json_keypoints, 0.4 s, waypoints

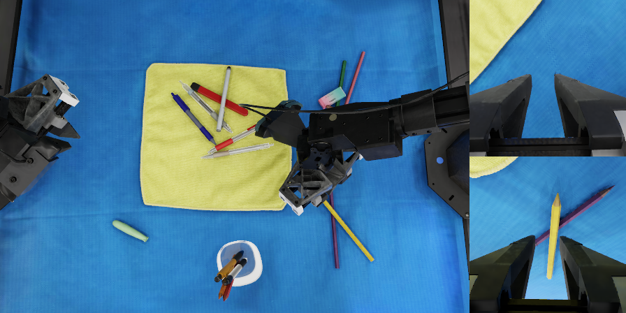R -61 -160 60, -26 -19 -95, 66 -75 -3, 19. L 3 252 167, 0 -37 -93, -68 68 -27, 17. Camera -162 4 791, 22 -1 -98, 1 -100 2
{"right": {"points": [-30.0, -136.5, 173.6, -73.6, -145.2, 60.4, -48.0, -174.2, 59.4]}, "left": {"points": [3.5, 296.4, 278.2, -9.5, 265.0, 161.7, 15.4, 239.9, 171.4]}}

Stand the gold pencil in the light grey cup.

{"right": {"points": [-26.3, -136.2, 125.8, -72.7, -148.6, 14.1, -48.1, -179.1, 14.1]}, "left": {"points": [3.5, 296.3, 278.1, -9.6, 265.3, 161.5, 15.6, 239.9, 171.3]}}
